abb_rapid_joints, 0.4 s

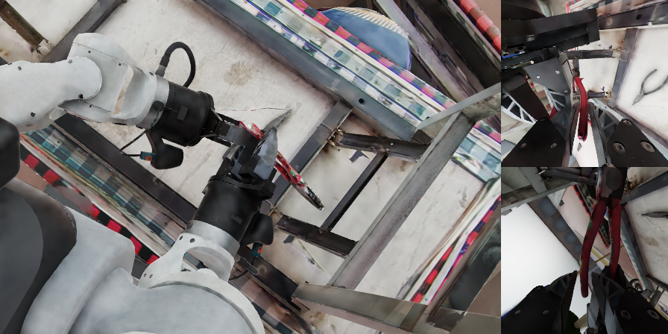R joints -140 -83 74 -116 122 -3 24, 295 -122 847, 99 3 -13, -12 58 -81, 24. L joints 89 -63 -46 -110 89 -36 -27, 294 -106 809, 23 -78 -59, 14 62 -77, 13. Camera 51 -234 1721, 22 11 -97, 47 -88 0
T_ROB_R: MoveAbsJ [-139.8,-83.3,74.4,-115.6,121.7,-2.7,23.5], vmax, fine, tool0;
T_ROB_R: g_MoveTo 23.5;
T_ROB_L: MoveAbsJ [88.6,-63.4,-45.8,-109.6,89.1,-36.3,-27.0], vmax, fine, tool0;
T_ROB_L: g_MoveTo 13.0;

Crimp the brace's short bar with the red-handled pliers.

T_ROB_R: MoveAbsJ [-139.7,-83.6,74.3,-115.4,121.5,-3.2,23.8], vmax, fine, tool0;
T_ROB_R: g_MoveTo 0.0;
T_ROB_L: MoveAbsJ [88.5,-63.4,-45.8,-109.6,89.0,-36.4,-27.1], vmax, fine, tool0;
T_ROB_L: g_MoveTo 0.0;
